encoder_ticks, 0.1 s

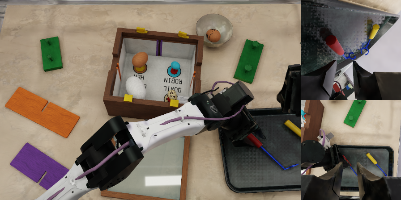R joints -4 60 67 -51 -6 -6, 275 -311 242, 70 4 -71, 7 -100 0, 29. L joints -61 148 123 -26 19 -92, 232 -289 46, 0 -68 -73, 42 -67 62, 33. Camera 0 2 855, 40 0 -92, -1 -100 0
2007,2733,2806,1462,1983,1980,29,1355,3727,3443,1751,2270,1000,33

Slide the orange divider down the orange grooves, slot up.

2007,2733,2806,1462,1983,1980,30,1356,3723,3459,1727,2271,1001,34
